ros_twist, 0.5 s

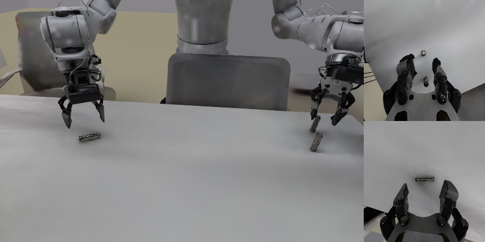R 487 -303 52, 32 16 -93, 47 -88 1, 84. L 446 350 90, 61 -29 -74, -41 -91 1, 42. Camera 992 -5 417, -83 -5 -55, -8 100 2

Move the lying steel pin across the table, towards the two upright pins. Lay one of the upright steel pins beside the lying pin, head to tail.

right_twist: {linear: {x: 0.002, y: -0.003, z: -0.005}, angular: {x: 0.00, y: 0.03, z: 0.02}}
right_gripper: {position: 0.083}
left_twist: {linear: {x: -0.002, y: 0.002, z: -0.003}, angular: {x: 0.01, y: 0.01, z: 0.00}}
left_gripper: {position: 0.042}
